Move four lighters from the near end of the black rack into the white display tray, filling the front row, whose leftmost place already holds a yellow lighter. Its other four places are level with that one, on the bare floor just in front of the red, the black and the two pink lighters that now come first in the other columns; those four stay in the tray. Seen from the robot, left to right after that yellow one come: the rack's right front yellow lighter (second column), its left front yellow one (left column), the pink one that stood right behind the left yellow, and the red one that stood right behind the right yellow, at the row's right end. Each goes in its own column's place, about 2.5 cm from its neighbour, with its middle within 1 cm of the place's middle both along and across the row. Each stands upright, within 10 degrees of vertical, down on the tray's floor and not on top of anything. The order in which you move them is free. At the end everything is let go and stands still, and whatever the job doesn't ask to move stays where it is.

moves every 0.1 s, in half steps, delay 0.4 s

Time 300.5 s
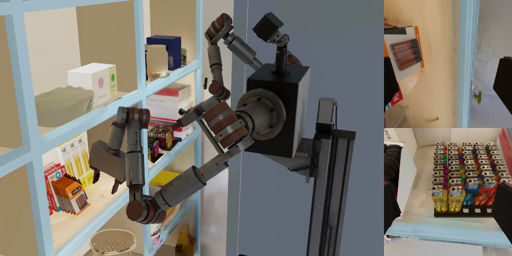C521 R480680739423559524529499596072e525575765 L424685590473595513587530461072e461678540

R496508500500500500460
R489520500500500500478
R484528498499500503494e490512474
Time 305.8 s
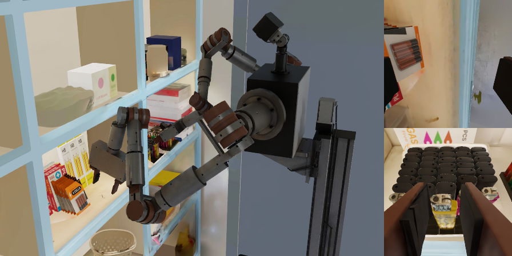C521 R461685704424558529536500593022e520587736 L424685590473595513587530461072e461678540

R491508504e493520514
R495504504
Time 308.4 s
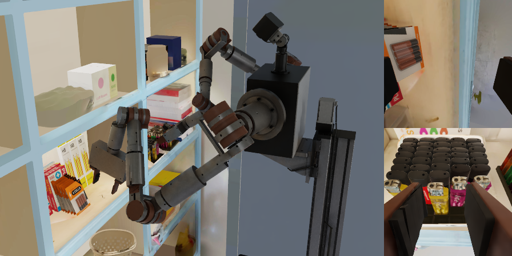C521 R464687705425559528535499594029e519588738 L424685590473595513587530461072e461678540

R533500577500496500500
R531502578500494500500
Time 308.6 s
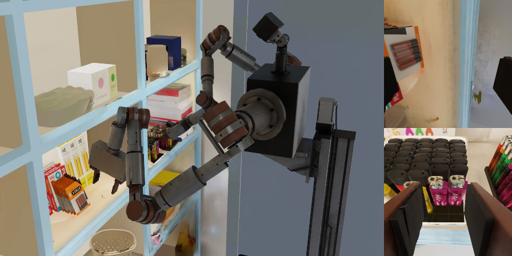C521 R468686713424559527533499594029e520585744 L424685590473595513587530461072e461678540

R529502572e514478540
R527502567500498500500e513480533
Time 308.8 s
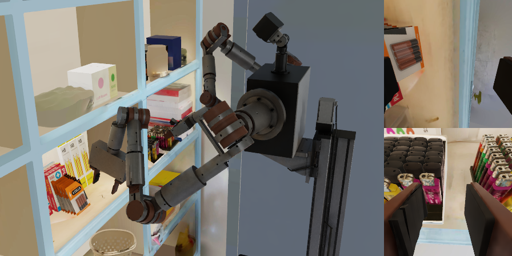C521 R471686719423559527532499595029e520584748 L424685590473595513587530461072e461678540

R511506549
R498514538500498500500
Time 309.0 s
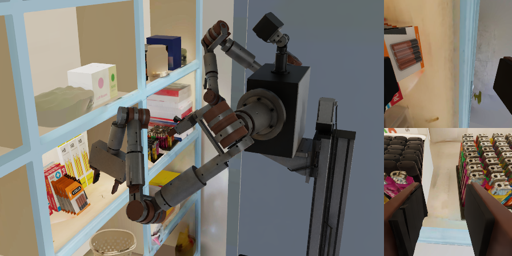C521 R475686730423558525530499595029e521581756 L424685590473595513587530461072e461678540

R491514521
R490514508e497518519
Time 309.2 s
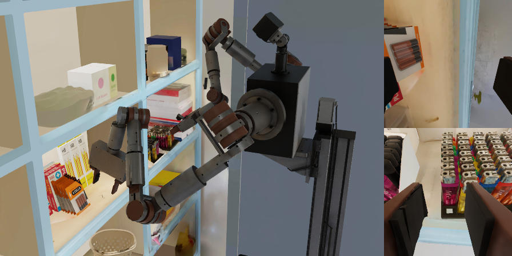C521 R478686737423558524529499596029e523579760 L424685590473595513587530461072e461678540

R494508502
hold
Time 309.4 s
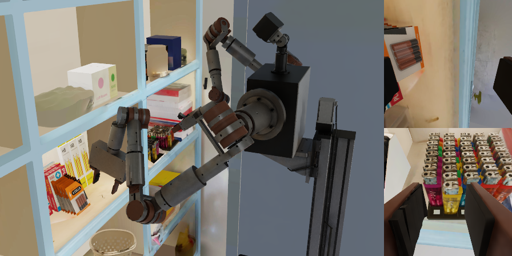C521 R479686741422558524529499596029e523579763 L424685590473595513587530461072e461678540

hold
hold
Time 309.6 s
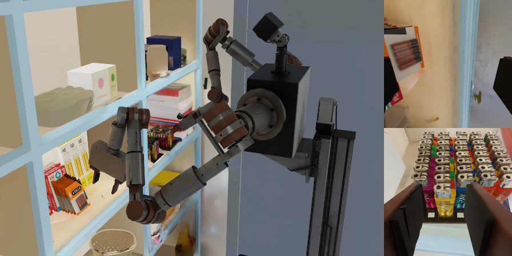C521 R478688744422558523528499596029e523581767 L424685590473595513587530461072e461678540

R490504502
R481508506501498502500
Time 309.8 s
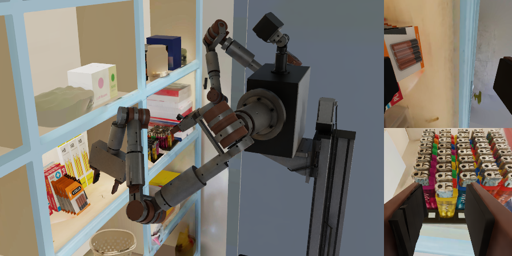C521 R477689744422558523528499596029e523582768 L424685590473595513587530461072e461678540

R481506507
R483504507
R491500504
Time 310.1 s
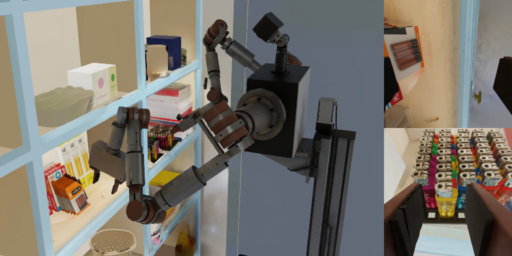C521 R477689744422558523528499596029e523582768 L424685590473595513587530461072e461678540

R496500501
R498500501500500500486
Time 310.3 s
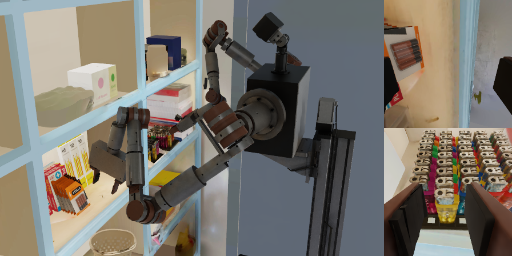C521 R475690744421557523527499596029e523583769 L424685590473595513587530461072e461678540

R500500500500502500486
R500500500500500500493
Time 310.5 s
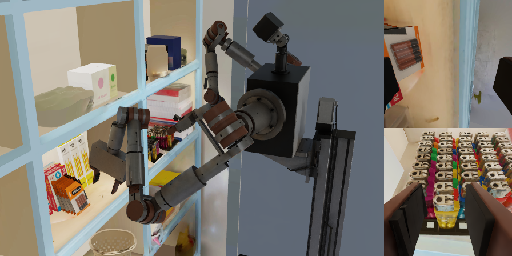C521 R473690745421557523527499596029e523583769 L424685590473595513587530461072e461678540

R500500500500500500494
R500500500500500500494
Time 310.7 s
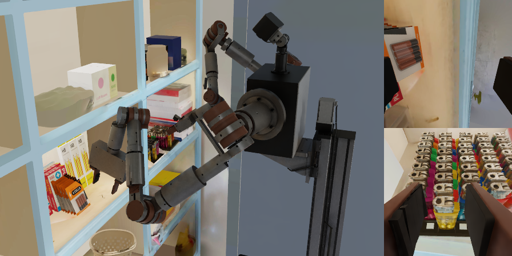C521 R473690745421557523527499596026e523583769 L424685590473595513587530461072e461678540

R500500500500500500504
hold
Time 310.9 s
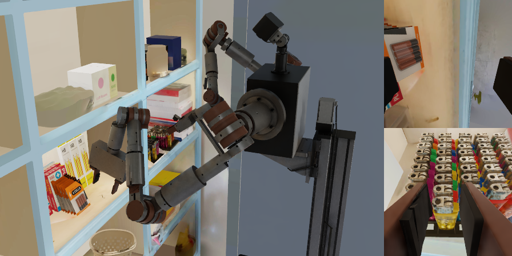C521 R473690745421557523528500596022e523583769 L424685590473595513587530461072e461678540

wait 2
R500490500
R500482500
R498468501
R498458501
R499452487
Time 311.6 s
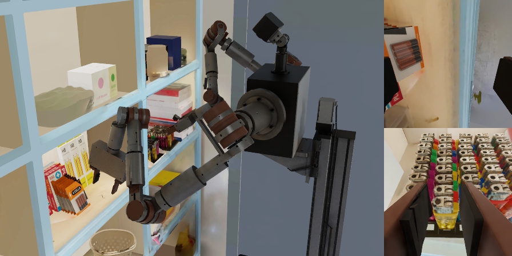C521 R473690745421557523528500596022e523583769 L424685590473595513587530461072e461678540

R499452475498502501500
R494466447
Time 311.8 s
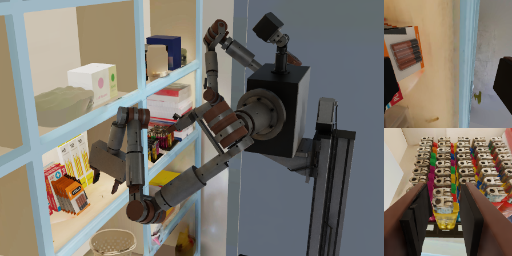C521 R473689745421557523528499596022e523582769 L424685590473595513587530461072e461678540

R489478423500504500500e498478413
R484486412e495486401
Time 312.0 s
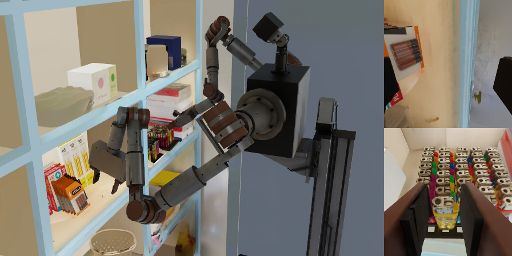C521 R473683745422558523528499596022e526577770 L424685590473595513587530461072e461678540

R480486411501502502500
R474496413500504500500
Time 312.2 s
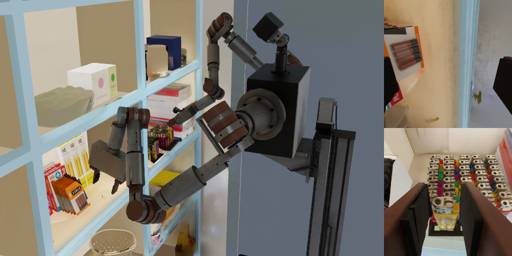C521 R473679741422558524529500596022e527573767 L424685590473595513587530461072e461678540

R470502413
R469504416500504500500
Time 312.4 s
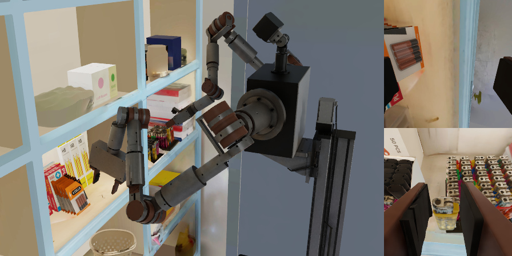C521 R472677733423558525530500595022e527571759 L424685590473595513587530461072e461678540

R467504416
R469508422500504500500
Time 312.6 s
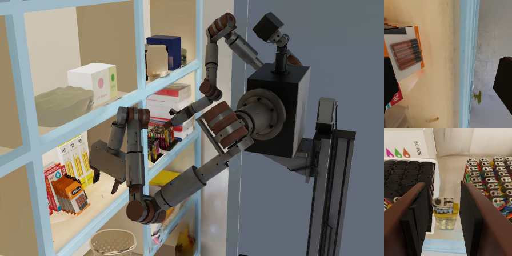C521 R469676723423558525531500595022e526571750 L424685590473595513587530461072e461678540

R471512428
R480530454
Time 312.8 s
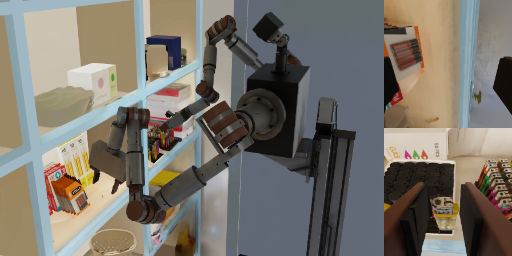C521 R466676714423558526532500595022e525574743 L424685590473595513587530461072e461678540

R489544483500502500500e480554493
R495536498e480548508
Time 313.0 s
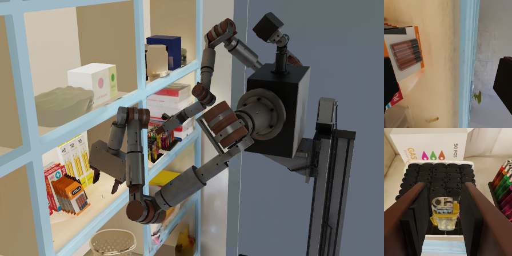C521 R462676705423558528534500594022e524577737 L424685590473595513587530461072e461678540

R500526500
R500514500
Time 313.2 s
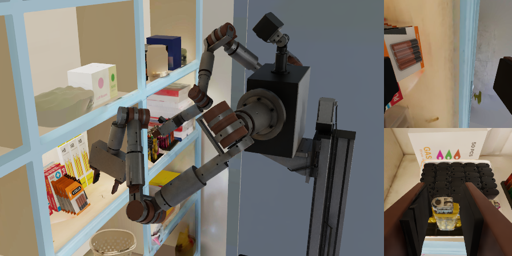C521 R459678699423558528534500594022e523581732 L424685590473595513587530461072e461678540

hold
hold
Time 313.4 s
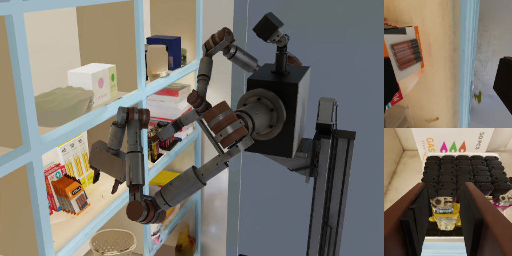C521 R458683697424558529535500594022e521586731 L424685590473595513587530461072e461678540

hold
hold
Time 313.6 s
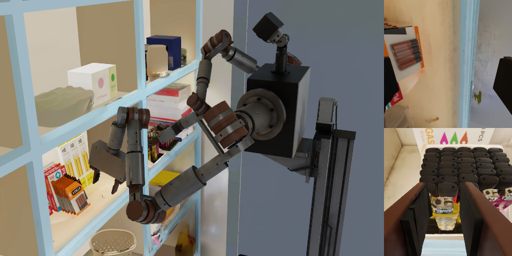C521 R458685697424558529535500594022e520588731 L424685590473595513587530461072e461678540

R498508505500502500500
R497518508
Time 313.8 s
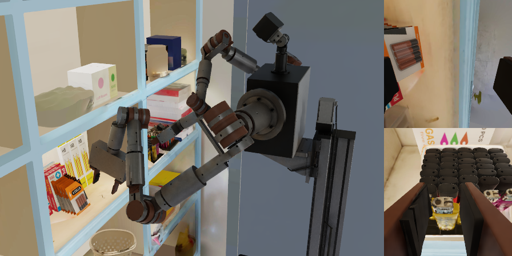C521 R458685697424558529535500594022e520589731 L424685590473595513587530461072e461678540

R496524506
R494522502e489528511
R493514503e491524514
R493510503
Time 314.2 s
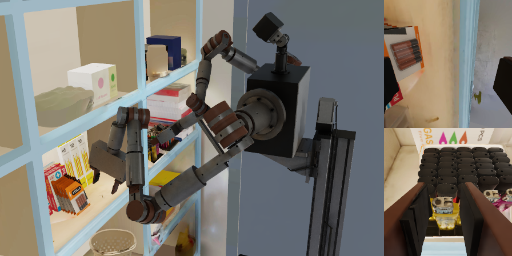C521 R458686698424558529536500593022e520589731 L424685590473595513587530461072e461678540

R494504502
R496500501
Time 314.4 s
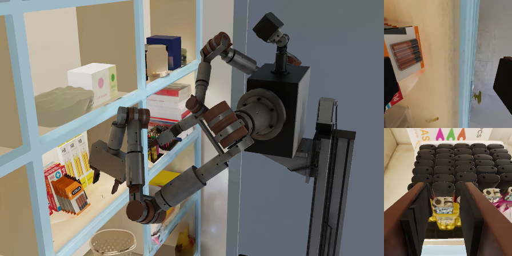C521 R457687699424558530536500593022e520591731 L424685590473595513587530461072e461678540

R498500501499500498514
R499500503499500498507
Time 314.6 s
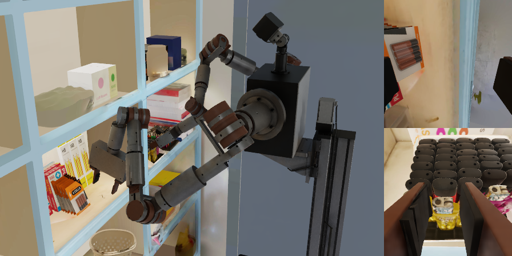C521 R456690699424558530536500593022e519594733 L424685590473595513587530461072e461678540

R501500502
hold
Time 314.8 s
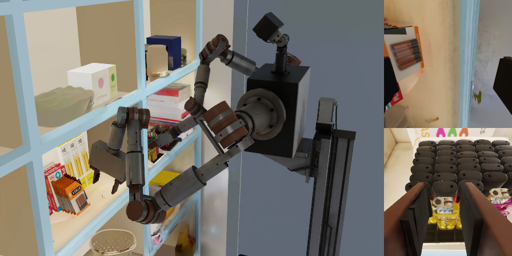C521 R456689699424558530536500593022e518594733 L424685590473595513587530461072e461678540

hold
hold
